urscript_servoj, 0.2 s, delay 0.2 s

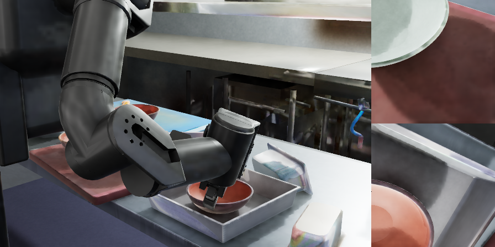R joints 37 -28 -14 -117 44 -27 65, 239 -259 55, 24 43 -87, 87 31 39, 5. L joints 14 52 -12 -115 -50 -43 -50, 274 185 87, 15 -50 -85, -32 79 -52, 42. Camera -495 -894 533, 69 67 -29, 70 -72 0
servoj([0.6407, -0.4944, -0.2370, -2.0384, 0.7658, -0.4642, 1.1319]) # right
rq_move(243) # right
servoj([0.2396, 0.9143, -0.2139, -2.0071, -0.8727, -0.7439, -0.8649]) # left
rq_move(155) # left

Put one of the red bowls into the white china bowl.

servoj([0.6448, -0.4943, -0.2439, -2.0526, 0.7582, -0.4600, 1.1449]) # right
rq_move(255) # right
servoj([0.4253, 1.0293, 0.0466, -2.0972, -0.6357, -0.6752, -0.8589]) # left
rq_move(147) # left
